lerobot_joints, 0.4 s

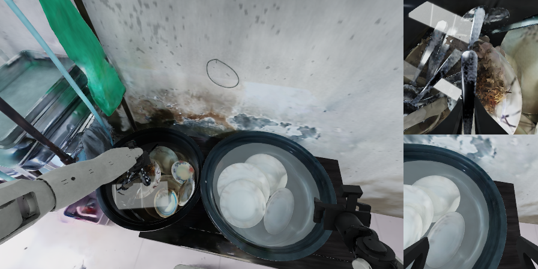R joints 35 -42 5 132 -43 -34 -36, 391 -305 1099, 78 -10 -62, 1 -99 17, 89. L joints 33 51 -72 -71 119 11 -43, 549 429 835, 28 19 -94, 59 -81 1, 12. Torso joints -62. Base. Head 8 55. Camera 151 67 1722, 57 8 -82, 14 -99 0
{"right_j1.pos": 35.3, "right_j2.pos": -42.2, "right_j3.pos": 4.6, "right_j4.pos": 132.0, "right_j5.pos": -43.2, "right_j6.pos": -34.4, "right_j7.pos": -36.3, "right_grip.pos": 99, "left_j1.pos": 33.1, "left_j2.pos": 51.3, "left_j3.pos": -71.9, "left_j4.pos": -70.5, "left_j5.pos": 119.3, "left_j6.pos": 11.1, "left_j7.pos": -42.9, "left_grip.pos": 13, "t1.pos": -61.7, "forward.pos": 0.0, "left.pos": 0.0, "turn_left.pos": 0.0, "pan.pos": 8.2, "tilt.pos": 55.3}

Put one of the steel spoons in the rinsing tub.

{"right_j1.pos": 35.3, "right_j2.pos": -42.2, "right_j3.pos": 4.6, "right_j4.pos": 132.0, "right_j5.pos": -43.2, "right_j6.pos": -34.4, "right_j7.pos": -36.3, "right_grip.pos": 99, "left_j1.pos": 33.1, "left_j2.pos": 51.5, "left_j3.pos": -71.9, "left_j4.pos": -70.5, "left_j5.pos": 119.3, "left_j6.pos": 11.1, "left_j7.pos": -43.0, "left_grip.pos": 0, "t1.pos": -61.7, "forward.pos": -0.1, "left.pos": 0.0, "turn_left.pos": 0.0, "pan.pos": 8.2, "tilt.pos": 55.3}
